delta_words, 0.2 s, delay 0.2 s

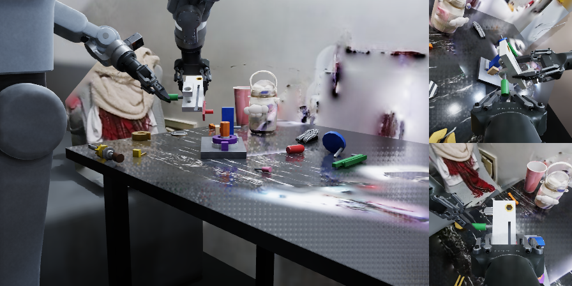R -57 149 1321, 2 77 64, 100 0 -2, 54. L -134 167 1351, 70 54 -47, -3 -63 -77, 19. Camera 304, 0 22 98, 100 0 0

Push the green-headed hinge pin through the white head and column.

R right 0 tipaway 0 close 41 L left 18 tipaway 0 close 19
